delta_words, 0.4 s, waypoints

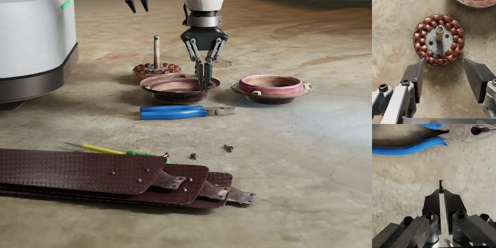R 35 284 1178, 0 100 0, 99 0 15, 7. L -124 167 1606, 32 90 -28, -65 0 -76, 45. Camera 363, 0 29 96, 100 0 0

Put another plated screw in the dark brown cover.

R right 88 away 130 cw 13 close 7 L right 0 tipaway 0 open 1
